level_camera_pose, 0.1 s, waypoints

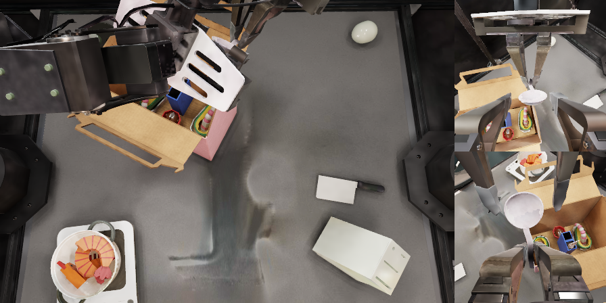R 13 404 259, -44 72 -54, -75 4 66, 7. L -13 366 228, 43 71 55, 77 3 -63, 51. Camera 698, -1 97 24, 100 1 0
R503601315456572446425504566007 L497591307543571555577503437051

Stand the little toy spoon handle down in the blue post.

R503601315456572446424503565000 L497593309543572555577503436052
